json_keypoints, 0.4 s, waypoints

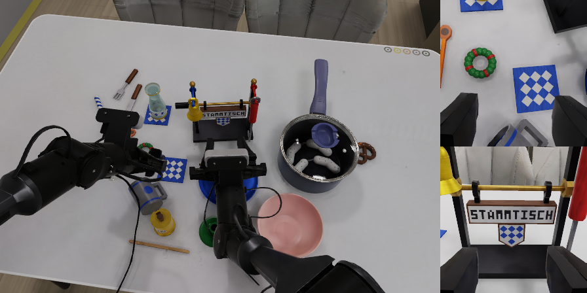R 468 3 89, 97 20 -16, 20 -98 0, 49. L 407 167 97, 51 -15 -85, -12 -99 10, 54. Camera 116 -37 698, 49 7 -87, 14 -99 0
{"right": {"points": [351.8, -21.3, 107.9, 460.7, 36.5, 88.9, 474.8, -30.6, 88.8]}, "left": {"points": [345.9, 184.2, 199.0, 402.4, 130.1, 100.7, 411.4, 203.4, 93.5]}}

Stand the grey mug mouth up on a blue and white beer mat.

{"right": {"points": [352.0, -20.9, 110.1, 460.8, 36.7, 89.7, 474.8, -30.3, 90.0]}, "left": {"points": [351.9, 208.3, 199.9, 396.4, 144.1, 99.7, 389.0, 224.5, 79.5]}}
